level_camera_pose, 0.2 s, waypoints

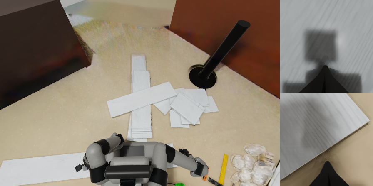R 394 1311 75, -59 75 31, 47 1 89, 0. L -445 1310 -19, -36 90 -25, -58 -1 82, 0. Camera 1331, 2 87 49, 100 -2 0
R599828269441575531547501589000 L389828245464590475442499582000

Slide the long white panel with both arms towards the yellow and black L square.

R598821269439574530544500590000 L389821245462589477446499584000
